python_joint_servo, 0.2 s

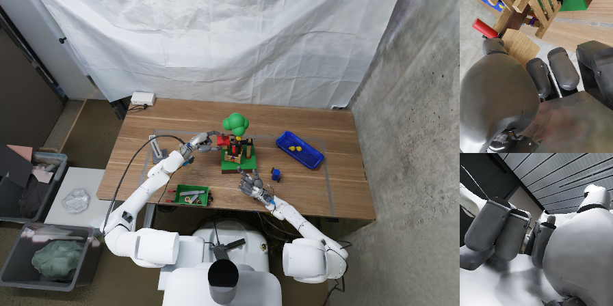R joints -50 -43 -45 -87 103 -13 57, 409 -46 257, 2 27 96, -27 -93 26, 60, tips -37 -132 237, -34 -204 238, -7 -141 131, 15 -145 126, 32 -145 125. L joints 42 51 31 -99 -11 -4 -5, 585 97 201, 12 -85 -51, 99 15 -2, 56, tips -54 128 240, -53 194 240, -17 134 146, 1 139 144, 16 149 121. Camera -128 5 1299, 51 3 -86, 8 -100 2
right.servo_j([-0.874, -0.754, -0.786, -1.522, 1.806, -0.221, 0.998])
right.gripper.move(0.060)
right.move_thumb(-0.037, -0.132, 0.237)
right.move_index(-0.034, -0.204, 0.238)
right.move_middle(-0.007, -0.141, 0.131)
right.move_ring(0.015, -0.145, 0.126)
right.move_little(0.032, -0.145, 0.125)
left.servo_j([0.729, 0.886, 0.543, -1.732, -0.189, -0.070, -0.092])
left.gripper.move(0.056)
left.move_thumb(-0.054, 0.128, 0.240)
left.move_index(-0.053, 0.194, 0.240)
left.move_middle(-0.017, 0.134, 0.146)
left.move_ring(0.001, 0.139, 0.144)
left.move_little(0.016, 0.149, 0.121)

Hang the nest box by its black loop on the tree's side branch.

right.gripper.move(0.063)
right.move_index(-0.034, -0.203, 0.238)
right.move_little(0.032, -0.144, 0.125)
left.servo_j([0.735, 0.897, 0.536, -1.727, -0.198, -0.085, -0.096])
left.gripper.move(0.059)
